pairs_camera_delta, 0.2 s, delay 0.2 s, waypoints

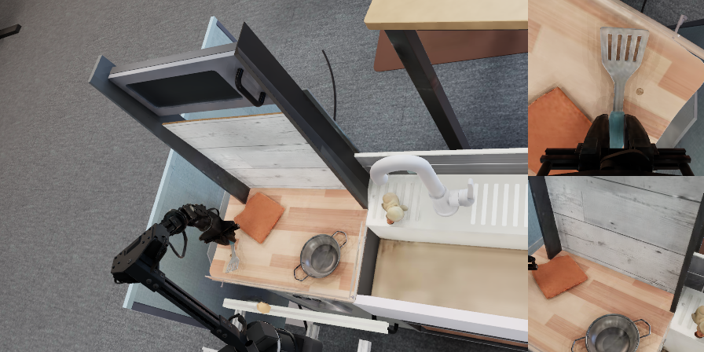R -84 150 1135, 52 42 74, -84 43 34, 16. Camera 913, -52 -41 -75

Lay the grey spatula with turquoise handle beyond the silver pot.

position x=-5 y=-5 z=-6 rotation rx=+0.6 ry=-0.4 rz=-0.3 grip=-16
